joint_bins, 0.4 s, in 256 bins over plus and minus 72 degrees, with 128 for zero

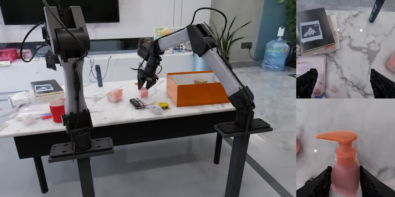R joints 33 134 113 -49 -10 22, 433 7 43, 19 32 -93, 24 -93 -27, 42. L joints 15 74 62 -34 10 10, 364 377 202, 70 0 -71, 0 -100 1, 79. Camera -694 234 456, 90 -20 -38, -22 -97 -1

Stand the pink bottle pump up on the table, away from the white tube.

133 131 107 194 155 120 0 128 128 128 128 128 128 215
